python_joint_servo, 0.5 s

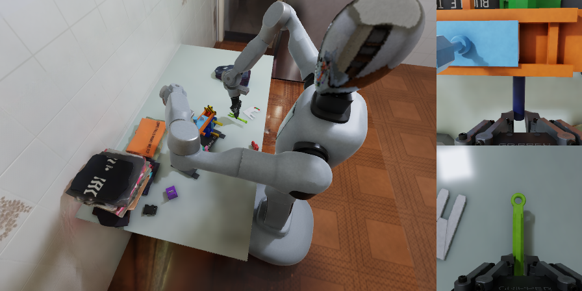R joints 49 50 -135 96 -17 35 -24, 361 -351 48, -18 4 -98, 19 98 1, 12. L joints -28 -77 82 -67 12 -36 57, 596 -26 164, 15 -10 -98, 12 99 -9, 14. Camera 134 540 1041, 21 -53 -82, -93 -38 0
right.servo_j([0.857, 0.871, -2.364, 1.681, -0.299, 0.610, -0.425])
right.gripper.move(0.012)
left.servo_j([-0.485, -1.346, 1.437, -1.173, 0.210, -0.629, 0.994])
left.gripper.move(0.014)

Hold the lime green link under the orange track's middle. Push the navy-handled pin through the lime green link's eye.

right.servo_j([0.888, 0.845, -2.392, 1.714, -0.304, 0.560, -0.386])
right.gripper.move(0.000)
left.servo_j([-0.482, -1.349, 1.432, -1.159, 0.215, -0.634, 0.990])
left.gripper.move(0.000)
